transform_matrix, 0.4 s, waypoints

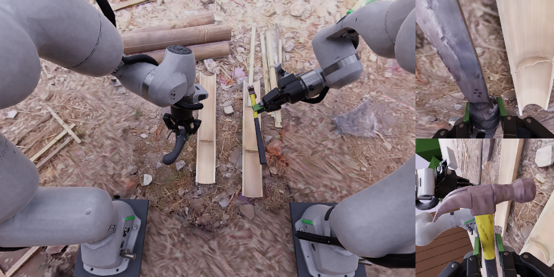R 387 -137 162, -33 89 -32, 10 -30 -95, 25. L 315 137 81, -33 7 -94, -21 -98 0, 39. Camera -22 19 858, 39 2 -92, 2 -100 -2
right matrix: 0.939 0.103 -0.328 0.387 0.343 -0.302 0.889 -0.137 -0.008 -0.948 -0.319 0.162; gripper: 0.025
left matrix: 0.919 -0.211 -0.333 0.315 -0.198 -0.977 0.073 0.137 -0.341 -0.001 -0.940 0.081; gripper: 0.039

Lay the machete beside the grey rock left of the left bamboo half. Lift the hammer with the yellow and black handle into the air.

right matrix: 0.959 0.031 -0.281 0.412 0.283 -0.104 0.954 -0.082 0.000 -0.994 -0.109 0.175; gripper: 0.000
left matrix: 0.918 -0.213 -0.333 0.343 -0.199 -0.977 0.078 0.149 -0.342 -0.005 -0.940 0.050; gripper: 0.000
